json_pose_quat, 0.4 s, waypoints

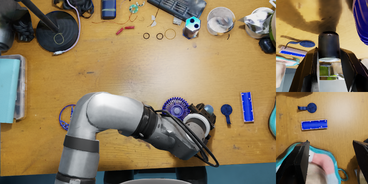R 235 -301 148, 2 43 -90, 100 -5 0, 59. L 194 -146 35, 40 -45 -80, 74 67 -1, 28. Camera 165 -4 714, 12 5 -99, -4 -100 -6
{"right": {"position": [0.235, -0.301, 0.148], "rotation": [0.153, -0.706, -0.673, -0.158], "gripper": 0.059}, "left": {"position": [0.194, -0.146, 0.035], "rotation": [0.287, 0.383, 0.868, -0.131], "gripper": 0.028}}

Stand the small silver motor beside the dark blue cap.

{"right": {"position": [0.236, -0.303, 0.147], "rotation": [0.151, -0.710, -0.669, -0.159], "gripper": 0.060}, "left": {"position": [0.195, -0.147, 0.029], "rotation": [0.293, 0.386, 0.865, -0.130], "gripper": 0.021}}
